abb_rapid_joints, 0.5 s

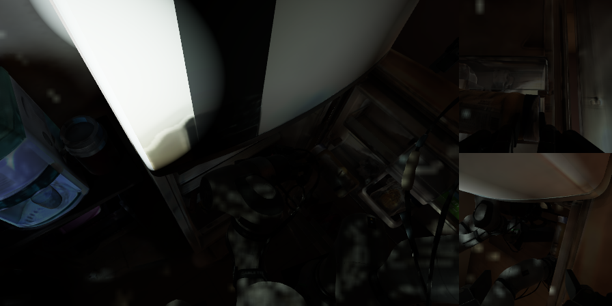R joints 58 -28 -81 -67 12 40 -38, 276 -456 499, -14 64 -75, 42 -65 -63, 89. L joints 18 -42 -69 -145 -124 128 -74, 303 -270 196, 19 -88 -43, 98 22 -2, 27. Camera 16 62 906, 46 -16 -87, -33 -95 0
T_ROB_R: MoveAbsJ [57.6,-27.6,-80.8,-66.8,12.2,40.5,-37.6], vmax, fine, tool0;
T_ROB_R: g_MoveTo 89.1;
T_ROB_L: MoveAbsJ [18.2,-41.7,-69.0,-145.4,-123.7,127.7,-74.3], vmax, fine, tool0;
T_ROB_L: g_MoveTo 26.8;

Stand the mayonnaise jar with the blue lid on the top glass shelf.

T_ROB_R: g_MoveTo 89.2;
T_ROB_L: MoveAbsJ [10.9,-52.3,-64.6,-152.0,-113.8,138.6,-81.8], vmax, fine, tool0;
T_ROB_L: g_MoveTo 0.2;
